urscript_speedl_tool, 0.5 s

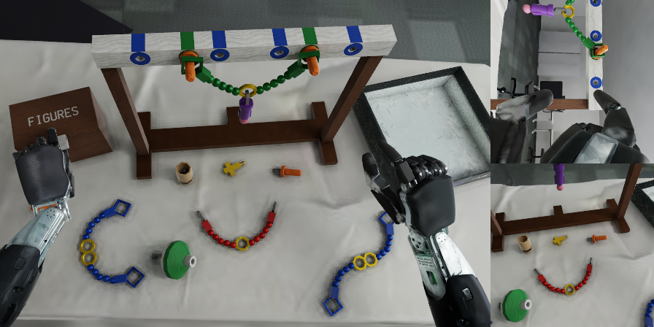R 224 492 240, -58 -8 81, 0 -99 -10, 46, tips 10 8 127, 9 82 144, -2 35 87, -18 32 83, -36 29 82. L -305 651 323, -23 42 88, -10 -91 41, 32, tips -7 6 126, -5 69 144, 4 34 85, 21 31 80, 37 31 78. Camera 757, 6 91 41, 100 -7 0

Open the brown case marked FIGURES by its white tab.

speedl(in_tool([0.001, 0.000, 0.000, 0.00, 0.00, 0.00]), a=5) # right
rq_move(143) # right
set_thumb([0.000, 0.000, 0.000]) # right
set_index([0.000, 0.000, 0.000]) # right
set_middle([0.000, 0.000, 0.000]) # right
set_ring([0.000, 0.000, 0.000]) # right
set_little([0.000, 0.000, 0.000]) # right
speedl(in_tool([0.003, 0.051, -0.012, 0.18, 0.00, -0.01]), a=5) # left
rq_move(178) # left
set_thumb([0.000, 0.000, 0.000]) # left
set_index([0.000, 0.000, 0.000]) # left
set_middle([0.000, 0.000, 0.000]) # left
set_ring([0.000, 0.000, 0.000]) # left
set_little([0.000, 0.000, 0.000]) # left
